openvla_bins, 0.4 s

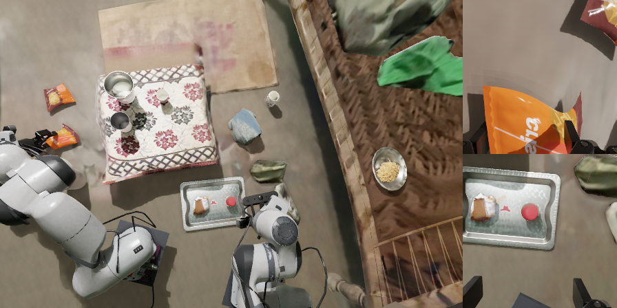R 82 240 1006, -14 13 98, 97 -16 17, 88. L -848 -73 1266, 27 -34 90, 60 -67 -44, 70. Camera 1386, 15 -13 -98

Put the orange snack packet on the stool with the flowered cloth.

128 128 128 128 128 128 253 131 124 129 128 128 128 190
